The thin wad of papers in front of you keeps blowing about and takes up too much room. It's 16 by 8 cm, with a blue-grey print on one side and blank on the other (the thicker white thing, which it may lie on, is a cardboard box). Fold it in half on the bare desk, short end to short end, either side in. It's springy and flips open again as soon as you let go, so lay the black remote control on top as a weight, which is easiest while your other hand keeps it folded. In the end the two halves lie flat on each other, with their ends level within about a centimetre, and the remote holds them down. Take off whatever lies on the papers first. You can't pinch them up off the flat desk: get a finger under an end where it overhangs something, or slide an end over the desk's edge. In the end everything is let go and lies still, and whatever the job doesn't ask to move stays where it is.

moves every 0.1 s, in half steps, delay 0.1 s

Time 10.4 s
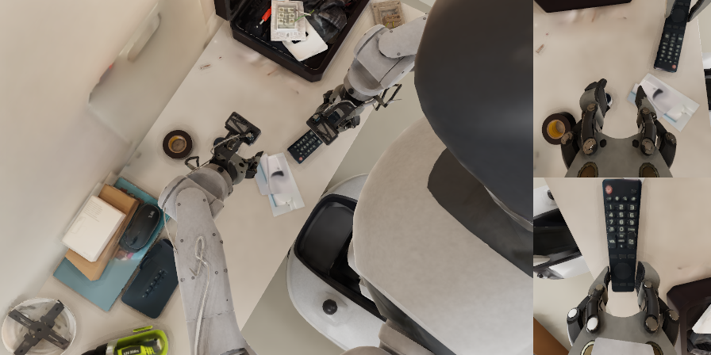C581 R537736317472593475433500574044e630662351 L490727303541567562580506440044e483669189

R512498497 L544512479524522489478
R503498498 L537516483524518489485
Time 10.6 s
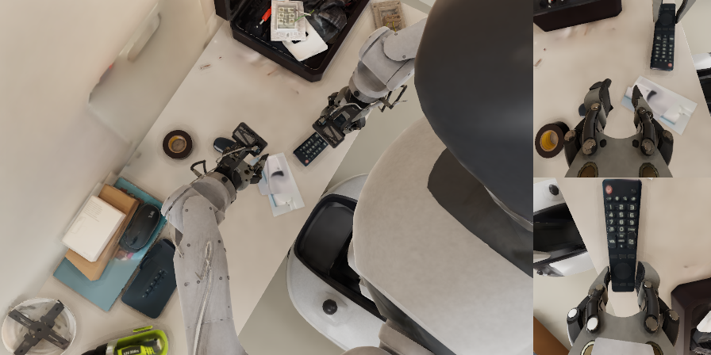C581 R539736316473593475432500573044e631660351 L496727301551557565574510433028e483668187

L524516485515512493491e481484500
L517516489511510495488e475480506
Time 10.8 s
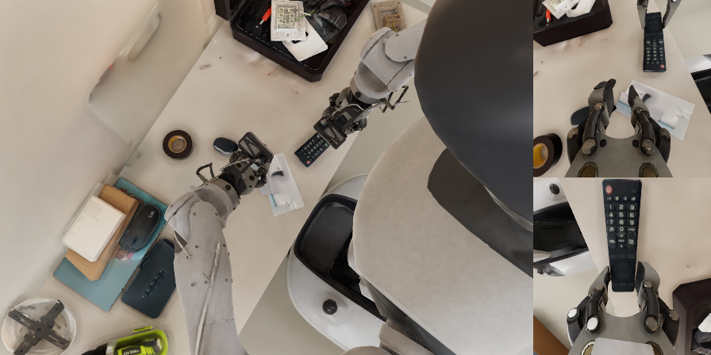C581 R539736316473593475432500573044e631660351 L499728300555552566571512431020e483668187

L513512491512512497489
L512514492511508498494
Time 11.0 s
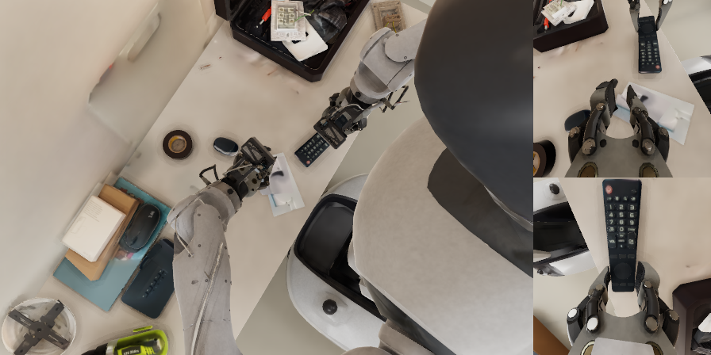C581 R539736316473593475432500573044e631660351 L501730298559547566568514428007e481666187

L510508496510506496500
L508506497508506497500e487490513
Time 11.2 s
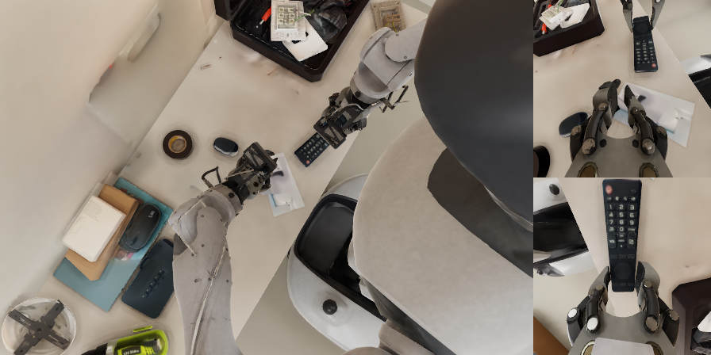C581 R539736316473593475432500573044e631660351 L502731298561543566567516427006e480666188

L503506498504504500500e484488512
L503504498504504500495
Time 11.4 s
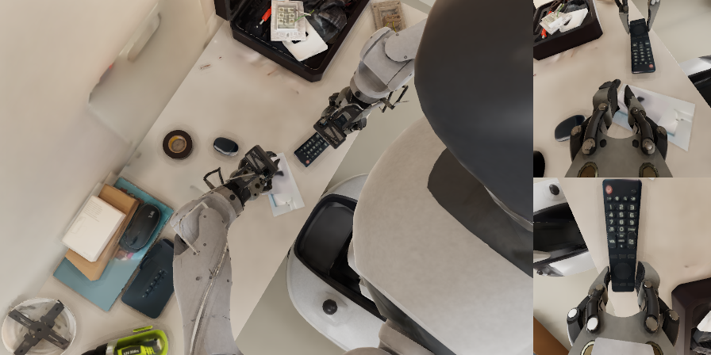C581 R539736316473593475432500573044e631660351 L503731297563542566566517427006e479665189

L502506499506504498495
L504506500506506498500
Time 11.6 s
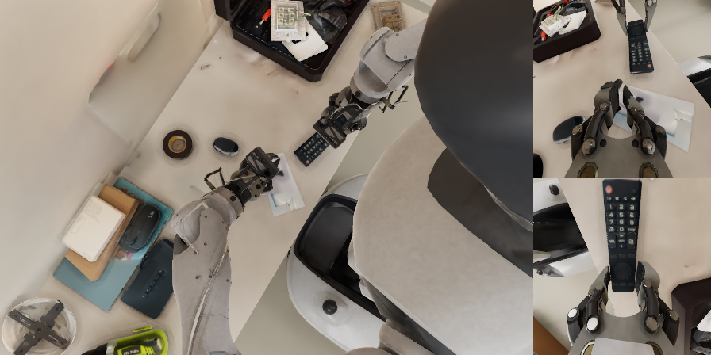C581 R539735316473593475432500573044e631660351 L504732297564540566565518426000e479665190

L504504500506504498500
hold
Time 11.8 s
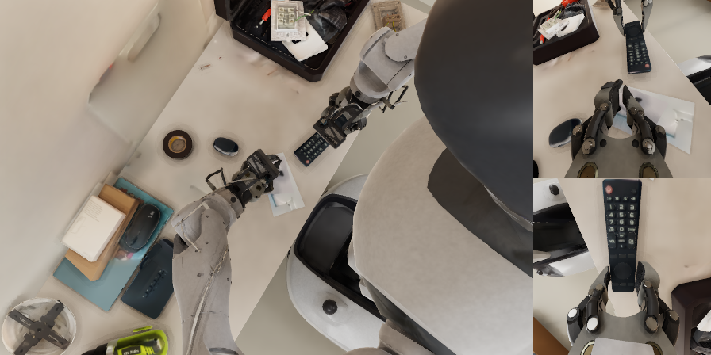C581 R539735316473593475432500573044e631660351 L505732297565538566564519425000e479665191

hold
hold
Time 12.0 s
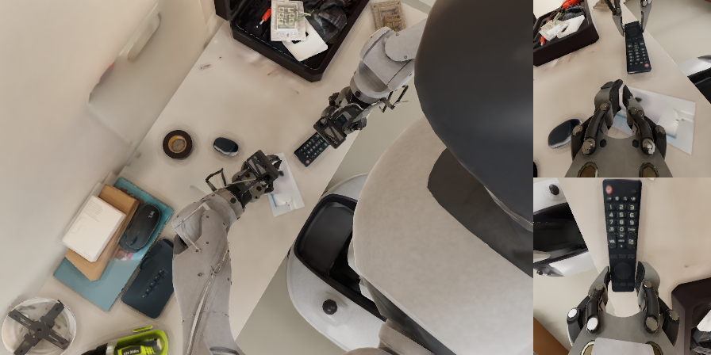C581 R539735316473593475432500573044e631660351 L505733297565538566564520425000e479666191

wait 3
L499506503
L498512504
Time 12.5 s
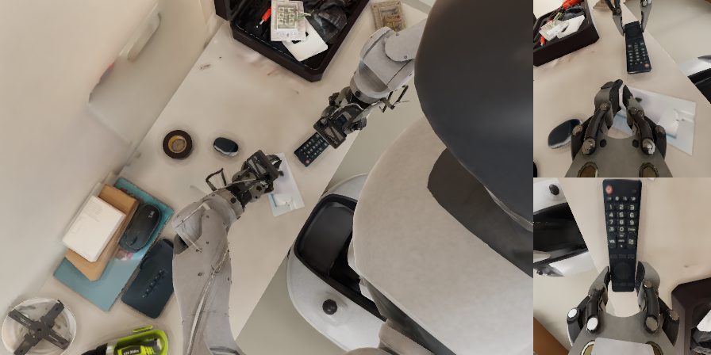C581 R539735316473593475432500573044e631660351 L505733297565537566564520425000e479666192

L499516503
L498516501
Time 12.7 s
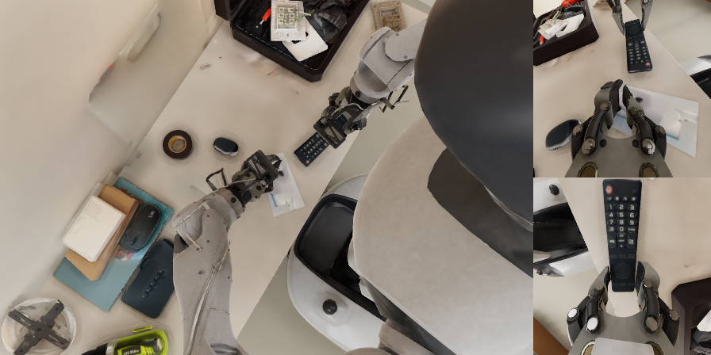C581 R539735316473593475432500573044e631660351 L504735297565537566564520425000e479666193

L500510500
L500508500
